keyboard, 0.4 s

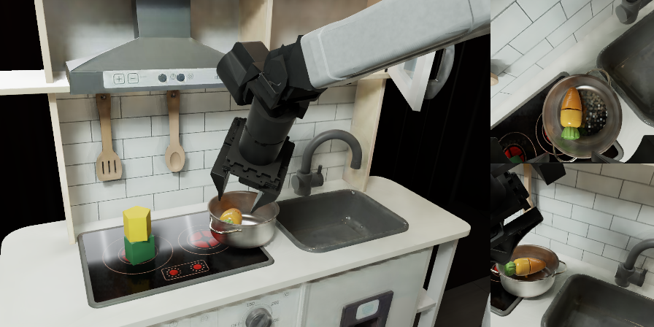R 2 299 569, -15 79 60, 95 29 -15, 50. Camera 394, 2 38 92, 100 -5 0

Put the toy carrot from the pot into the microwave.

> f26 w31 e2 x1
